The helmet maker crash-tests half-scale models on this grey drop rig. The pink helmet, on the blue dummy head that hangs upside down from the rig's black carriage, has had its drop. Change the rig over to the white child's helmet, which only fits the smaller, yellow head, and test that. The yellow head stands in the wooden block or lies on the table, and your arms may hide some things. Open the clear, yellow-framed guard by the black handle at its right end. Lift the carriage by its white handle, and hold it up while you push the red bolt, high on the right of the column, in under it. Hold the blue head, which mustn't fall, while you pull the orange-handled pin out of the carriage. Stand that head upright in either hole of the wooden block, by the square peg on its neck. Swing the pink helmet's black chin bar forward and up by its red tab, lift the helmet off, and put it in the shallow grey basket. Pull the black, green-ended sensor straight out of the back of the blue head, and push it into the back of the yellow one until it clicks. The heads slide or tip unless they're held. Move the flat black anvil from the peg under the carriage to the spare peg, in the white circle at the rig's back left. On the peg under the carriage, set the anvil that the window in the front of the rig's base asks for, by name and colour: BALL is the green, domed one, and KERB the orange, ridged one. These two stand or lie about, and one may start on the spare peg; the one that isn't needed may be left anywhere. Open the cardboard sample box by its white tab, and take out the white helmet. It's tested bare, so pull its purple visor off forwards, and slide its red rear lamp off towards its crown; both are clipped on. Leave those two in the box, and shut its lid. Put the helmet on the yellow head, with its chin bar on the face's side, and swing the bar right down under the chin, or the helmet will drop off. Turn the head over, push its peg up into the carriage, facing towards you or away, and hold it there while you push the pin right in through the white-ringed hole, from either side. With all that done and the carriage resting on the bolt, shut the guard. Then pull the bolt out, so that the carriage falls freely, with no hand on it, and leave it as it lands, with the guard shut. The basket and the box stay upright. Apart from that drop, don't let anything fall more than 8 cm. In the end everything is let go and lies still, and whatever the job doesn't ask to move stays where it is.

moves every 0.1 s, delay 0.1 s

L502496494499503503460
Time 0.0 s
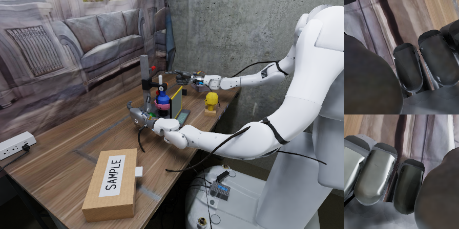C531 R498590525417482447556461427094e644579495 L461602452512494599412545513095e560578345

L504493487499505507460
L505489477498508512480
L506489471496510514500
L504487467496511515500
L505485467496511515500
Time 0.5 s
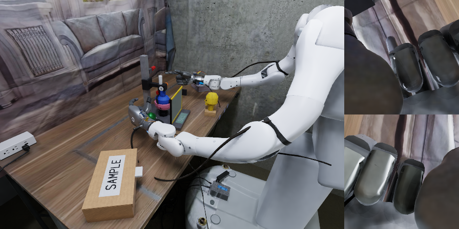C531 R498590525417482447556461427094e644579495 L466596442529501596408528528051e557575341

L504485470496510516500
L505485472496511516500
L506487476496510516500
L506488478495509516500
L508490483494509516500
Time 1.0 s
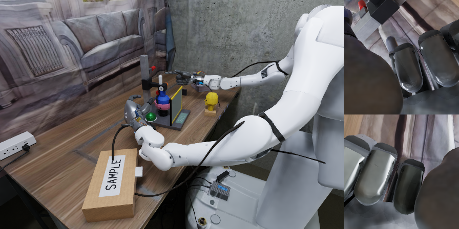C531 R498590525417482447556461427094e644579495 L471589430545518587411504545051e551570339

L509490485494509517500
L511491489494509517500
L511492492494509517500
L513494496493508517500
L514495499493508517500
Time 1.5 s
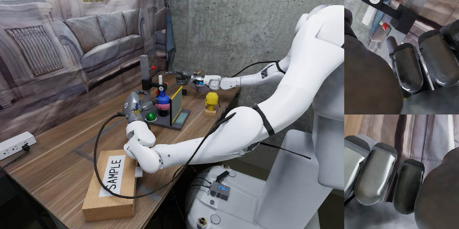C531 R498590525417482447556461427094e644579495 L478586426549542576421485559051e545565339

L517495503492507516500
L518495507491507517500
L521495510491506517500
L522496514491505517500
L524497518490504516500
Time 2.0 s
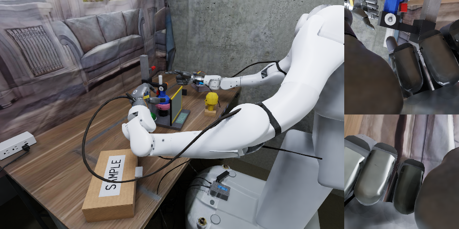C531 R498590525417482447556461427094e644579495 L487586430541567562435474571051e545560332

L525497521489503515500
L526497526488501513500
L526497529487499512500
L520497520492499508500
L519496521492498505500
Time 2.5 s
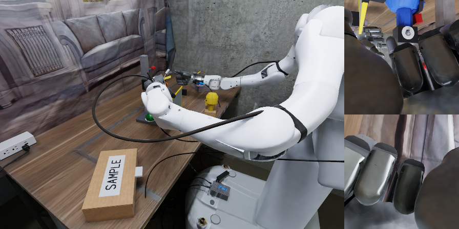C531 R498590525417482447556461427094e644579495 L498586441525585546440476577051e550558323

L517501526487494505500
L518497525490496504500
L521497526491497504500
L518500530487494504500
L520496528491496503500
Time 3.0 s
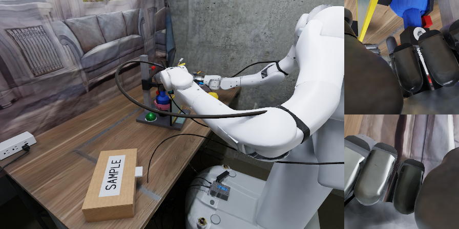C531 R498590525417482447556461427094e644579495 L503588453514595528433489573051e549559325

L521494530491497503500
L519499530487495504500
L521495529492497503500
L520495527493498502500
L514500522491496502500
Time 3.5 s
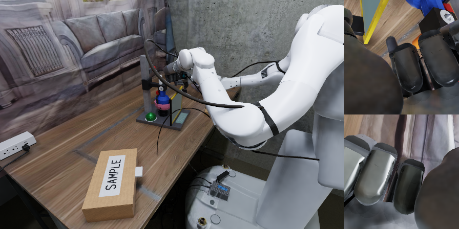C531 R498590525417482447556461427094e644579495 L510588464506599511427497568051e543562339

L516497523493498502500
L515498519495499502500
L510499513496499501500
L508500510497499501500
L504501509497498501500
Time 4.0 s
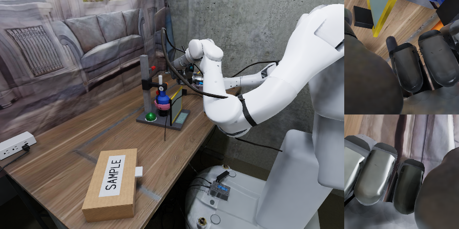C531 R498590525417482447556461427094e644579495 L515587472502600502424501565051e539563352

L505501508497498501500
L505501508497499501500
L505501508497499500500
L504501507497499500500
L503500505e491491509
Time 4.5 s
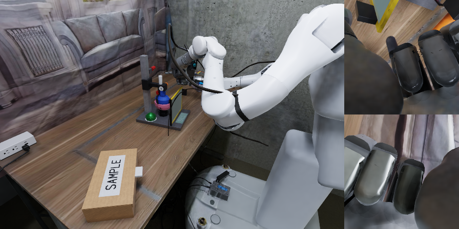C531 R498590525417482447556461427094e644579495 L517587475501600497423503563051e537563358

L502500503e492491503
hold
hold
hold
hold
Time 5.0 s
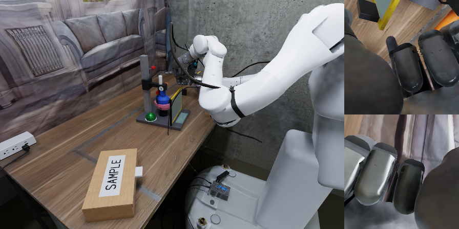C531 R498590525417482447556461427094e644579495 L518587476501600496422503563051e536562361

L498502503500497501500
L497505505501494501500
L498514509502491500500
L497520510502490500500
L501518507501493499500e503503508
L502517503500497499500e500500502
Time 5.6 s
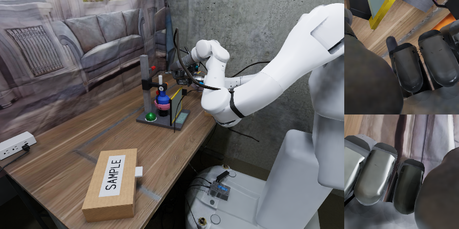C531 R498590525417482447556461427094e644579495 L516592480500600500414500552051e538564364

L500514501
L499515499
L500512499
L500510499
L500509499
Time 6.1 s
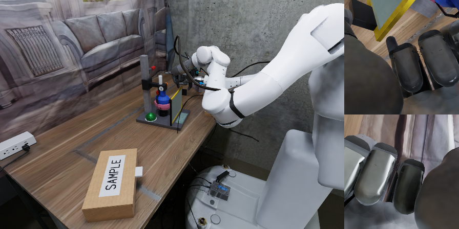C531 R498590525417482447556461427094e644579495 L515596480500600500414500551051e538565364

L501510499
L500511499
L500511499
L500508499
L501505499
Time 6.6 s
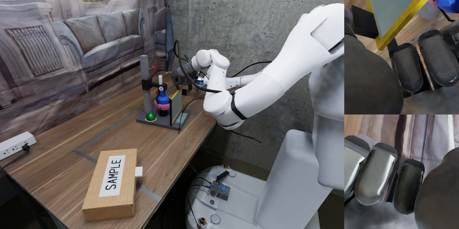C531 R498590525417482447556461427094e644579495 L515600480500600500414500551051e539566364

L501502499
L500502499
L500502499
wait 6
L508500496500504500480
L516500492501508500480
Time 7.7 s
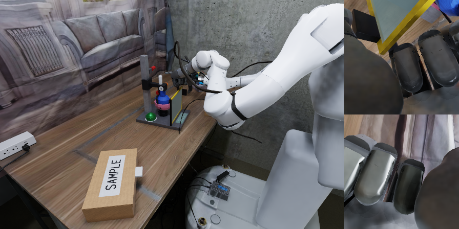C531 R498590525417482447556461427094e644579495 L516601480500600499415500553038e540566361

L524499487501513500493
L527498483500516500500
L528498478500517500500
L528498476500518500500
L526498473500518500500
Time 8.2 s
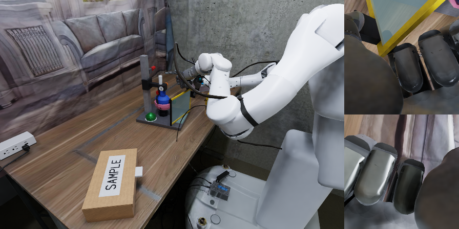C531 R498590525417482447556461427094e644579495 L529601471500600499433500574029e539562346

L524498471501518500500
L522498468501519500500
L520498467500519501500
L511498480500511501500
L509498479500511500500
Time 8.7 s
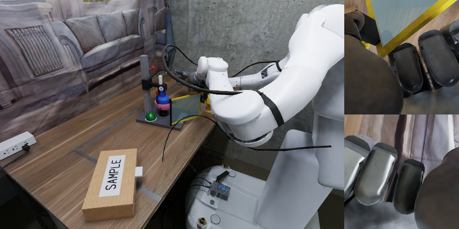C531 R498590525417482447556461427094e644579495 L538601457500600500456500590029e540550328

L511499471500516500500
L508499479500511500500
L505499479500511500500
L506499473500514500500
L505499478500511500500
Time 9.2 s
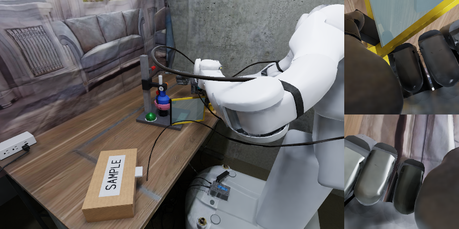C531 R498590525417482447556461427094e644579495 L541601444499600500478500598029e540540320

L503499481500509499500
L502499480500510499500e504496494
L502499481500510499500e505499495
L502499485500508499500
L503499492500504499500
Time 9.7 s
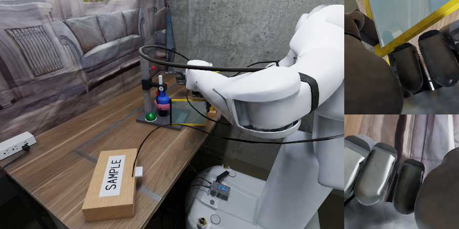C531 R498590525417482447556461427094e644579495 L540601435499600500493500600030e542536316

L503499493500504499500
L503499492500505499500
L503499492500505499500e503507499
L503499492500504499500e504509500
L503499493501504499500
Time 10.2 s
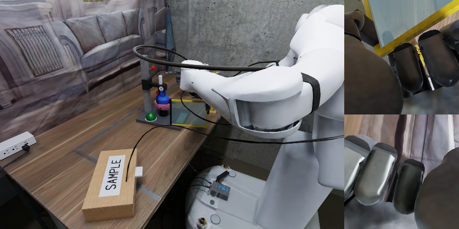C531 R498590525417482447556461427094e644579495 L539601431499600500499500600030e542536316

L503499493500504499500
L504499495500503499500
L505499498
L505499499e502507501
L505499499e502507501
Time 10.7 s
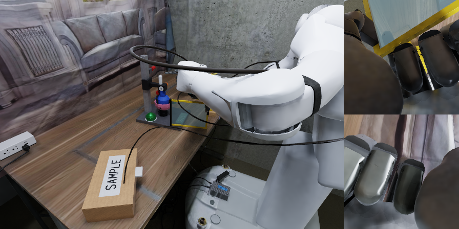C531 R498590525417482447556461427094e644579495 L539601429499600500502500600030e542537316

L505499500
L505499500
L505499500
L505499500
L505499500
L505499500
L505499500
L505499500
L505499501
L505499501
R499496499500496499460 L505499500500501499515
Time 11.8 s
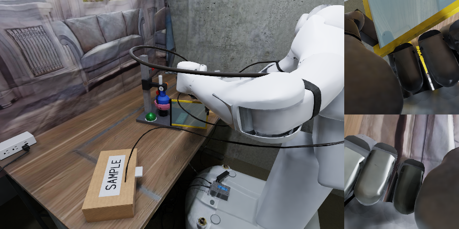C531 R498590525417482447556461427094e644579496 L539601429499600500502500600030e543538316

R498493499500493499460 L505499500500501499515
R497486500500489498460 L503500500500501500508
R496483500500486497460 L502500500
R495479501501484497464 L502487501e503506500
R494478501500483498487 L501474501e502502500
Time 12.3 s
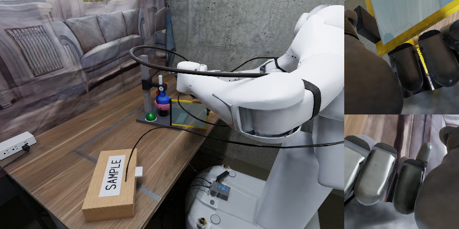C531 R497585522431485430569458441000e641574502 L540599429500600499503501600041e543538316

R494479503500484498500 L490467507503502508500
R494481502500484497500 L479470510504502515500
R496488502500490498500 L485480508503502511500
R495487503500490498500 L483487510502502512500e499512507
R496487499500485496500 L477490512503502517500e498517510
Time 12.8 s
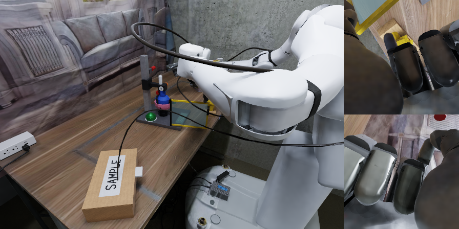C531 R495578522450486415580454460000e631565511 L534589432484599502506499600041e542538317

R494480501500484496500 L475484516505503518500
R493478501500485497500 L476484515505504518500
R494485500500488497500 L475484516505504519500
R495488502500491497500 L476484516505503519500
R497493502500496499500 L476484516504503519500
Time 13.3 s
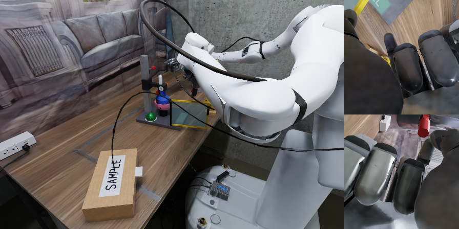C531 R494570521472488405584449481000e617554515 L520583439452587510512495599041e541543321

R498497502 L477485515504504518500
L477484516505504518500
L477485515504503518500
L478485515504503518500
L480487515504504517500
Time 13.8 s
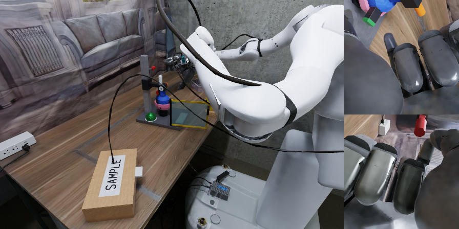C531 R493569522472488405584449482000e613551515 L506577445427566518519494598041e540546324

L489491510503503511500
L492494508502502508500
L490493508502502509500
L491494508502502508500
L494495507502502506500
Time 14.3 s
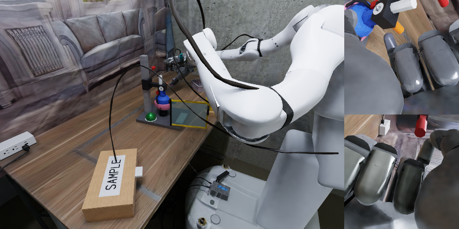C531 R493570522472488405584449482000e613551515 L499574449417550523524494597041e540548325

L496496506502501504500
L497497505502501504500
L497497505501501504500
L497498504501501504500
L496496505501501504500
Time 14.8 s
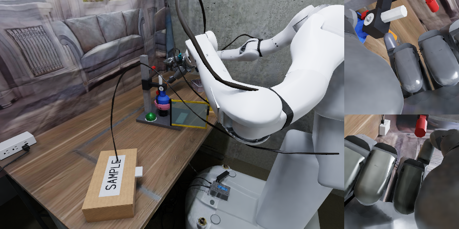C531 R493570522472488405584449482000e613551515 L495572451413543525525494597041e540548325

L498497505501501503500
L500498503
L501498502
L501498502
L501499502
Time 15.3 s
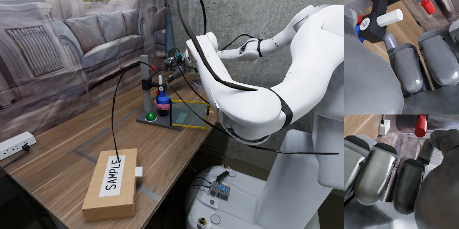C531 R493570522472488405584449482000e613552514 L495572452413541526526494596041e539549327

L501499501
L501498501
L501498501
L500498501
L500498501
L500498501
L500498501
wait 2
R487503494499503500500 L498502512500502501500
R475506489498507501500 L496506522498503501500
R470507482497508502500 L496511529497504500500
R472506481496508502500 L495511531497504500500
R475504484497507502500 L495511528498504500500
R484502490498504501500 L497507518498503500500
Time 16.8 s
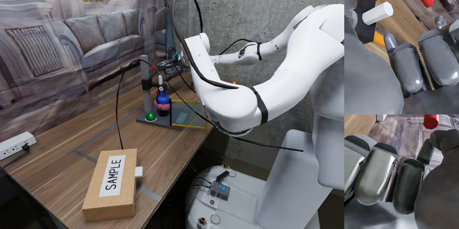C531 R479573515460483410582450473000e611556509 L492575464413540530532498595041e535552337

R490500490 L494508512
R493501489500502500500 L490508511
R493501486 L490508509499501500500
R495501486 L493506508
R497500493 L493505505
